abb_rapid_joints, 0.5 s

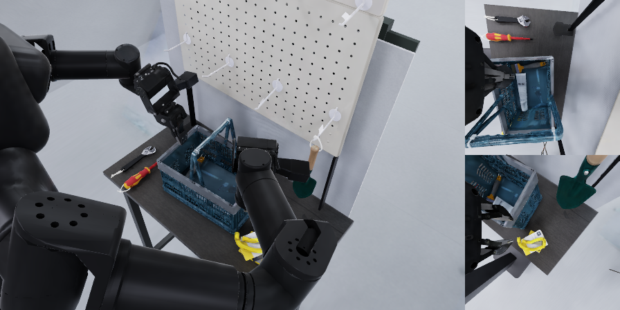R joints -58 -46 82 -102 -161 -20 -78, 441 -169 208, -1 3 -100, -80 -60 -1, 45. L joints -55 39 -69 -81 138 46 60, 475 131 204, 12 -23 -96, 7 -97 24, 0. Camera 3 -508 1013, 49 45 -75, 67 -74 0
T_ROB_R: MoveAbsJ [-57.8,-45.8,81.5,-101.7,-160.6,-19.5,-77.7], vmax, fine, tool0;
T_ROB_R: g_MoveTo 44.7;
T_ROB_L: MoveAbsJ [-55.4,39.4,-69.3,-80.7,138.2,45.7,59.8], vmax, fine, tool0;
T_ROB_L: g_MoveTo 0.0;

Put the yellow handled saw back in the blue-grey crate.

T_ROB_R: MoveAbsJ [-58.8,-54.7,84.3,-103.6,-157.3,-1.8,-74.5], vmax, fine, tool0;
T_ROB_R: g_MoveTo 45.0;
